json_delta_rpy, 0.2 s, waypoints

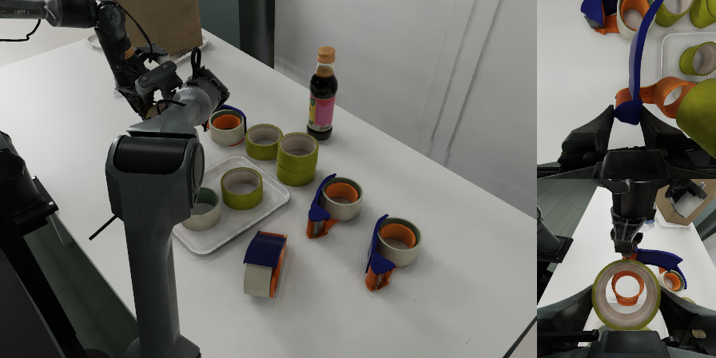R 290 124 179, 5 71 -70, 99 5 13, 90. L 291 246 145, 11 -11 -99, -8 -99 10, 40. Camera -74 -582 749, 48 54 -69, 75 -66 0

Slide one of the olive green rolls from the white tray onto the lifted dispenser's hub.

{"right": {"position": {"x": 1.6, "y": 15.2, "z": -7.7}, "rotation": {"roll": -0.3, "pitch": 0.8, "yaw": -0.5}, "grip": 0.49}, "left": {"position": {"x": 0.7, "y": 0.0, "z": 0.4}, "rotation": {"roll": 0.2, "pitch": 0.2, "yaw": 0.2}, "grip": 0.00}}
